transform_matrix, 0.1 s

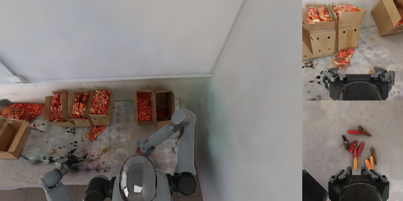R 263 -31 50, 1 0 -100, 75 -67 0, 21. L 302 467 192, 76 -31 -57, -38 -93 0, 102. Camera -84 -37 1446, 55 -4 -83, -6 -100 1
right matrix: 0.666 0.746 0.007 0.263 0.746 -0.666 0.001 -0.031 0.006 0.005 -1.000 0.050; gripper: 0.021
left matrix: 0.530 -0.378 0.759 0.302 -0.219 -0.926 -0.309 0.467 0.819 -0.002 -0.573 0.192; gripper: 0.102

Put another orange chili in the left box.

right matrix: 0.665 0.747 0.001 0.263 0.747 -0.665 0.000 -0.031 0.001 0.001 -1.000 0.022; gripper: 0.022
